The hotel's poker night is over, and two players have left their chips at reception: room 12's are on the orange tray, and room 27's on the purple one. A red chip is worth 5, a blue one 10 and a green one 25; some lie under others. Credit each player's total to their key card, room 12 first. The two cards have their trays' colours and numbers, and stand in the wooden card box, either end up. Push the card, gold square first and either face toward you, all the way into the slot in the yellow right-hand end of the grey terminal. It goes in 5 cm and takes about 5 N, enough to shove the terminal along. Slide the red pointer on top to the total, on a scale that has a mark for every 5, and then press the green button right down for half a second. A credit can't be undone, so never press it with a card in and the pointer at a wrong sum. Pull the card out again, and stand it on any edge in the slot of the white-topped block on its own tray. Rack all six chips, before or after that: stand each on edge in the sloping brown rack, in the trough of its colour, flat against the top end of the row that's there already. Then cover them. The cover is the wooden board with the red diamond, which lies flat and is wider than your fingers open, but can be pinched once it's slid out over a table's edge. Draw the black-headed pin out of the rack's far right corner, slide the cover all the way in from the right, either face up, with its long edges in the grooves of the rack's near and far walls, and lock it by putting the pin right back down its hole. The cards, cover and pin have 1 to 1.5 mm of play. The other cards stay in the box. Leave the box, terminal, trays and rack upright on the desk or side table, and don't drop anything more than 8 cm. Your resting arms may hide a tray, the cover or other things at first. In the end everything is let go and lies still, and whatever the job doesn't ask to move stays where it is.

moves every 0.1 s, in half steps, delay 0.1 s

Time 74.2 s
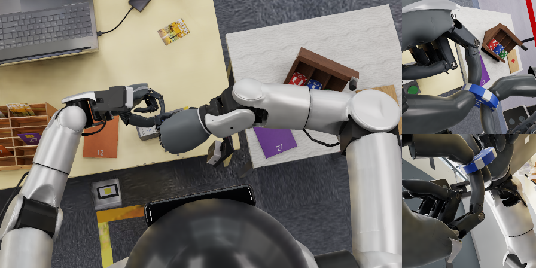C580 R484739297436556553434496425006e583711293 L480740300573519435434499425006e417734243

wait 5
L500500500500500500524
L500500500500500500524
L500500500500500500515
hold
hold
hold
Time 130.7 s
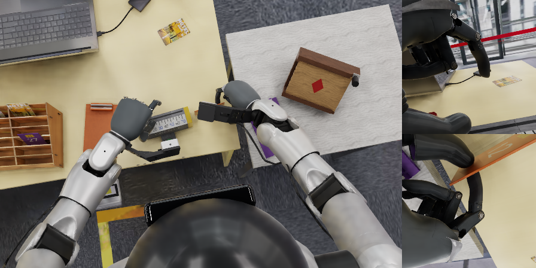C580 R514805321451586487472499596000e579749257 L473786312525586544464551422045e423745227

hold
hold
hold
hold
hold
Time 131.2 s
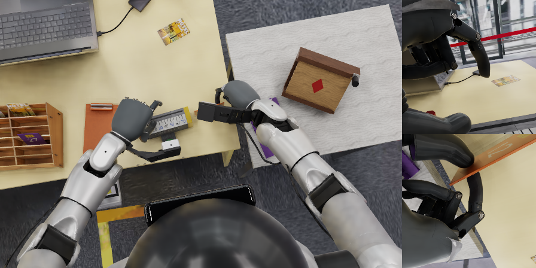C580 R514805321452586487472499596000e579749257 L473786312525586544464551422045e423746227

hold
L500506500
L500508500
L500508500
L500506502
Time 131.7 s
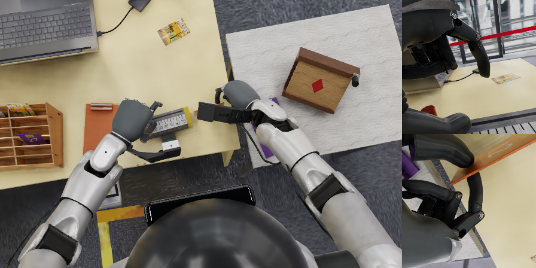C580 R514805321452587487472499596000e579749257 L473787311525586544464550421045e424746227

L500506502
L501506504
L501506504500498500500
L501504504
L499504504
